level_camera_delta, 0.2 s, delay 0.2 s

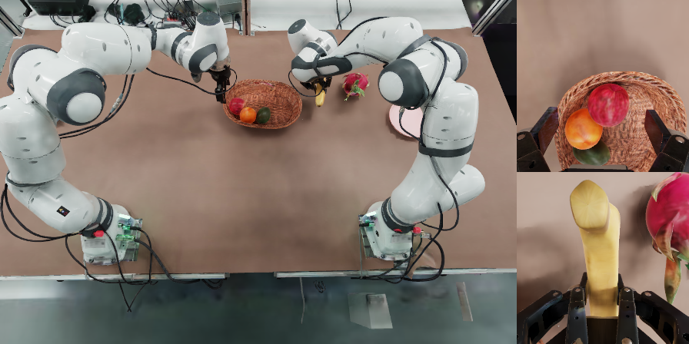R 290 1024 801, 43 90 -8, 88 -44 -16, 33. L -120 952 728, 5 100 -1, 11 1 99, 85. Camera 1101, 1 93 37, 100 -1 0

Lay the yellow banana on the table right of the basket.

R501502498500500500467 L526506502502500505499
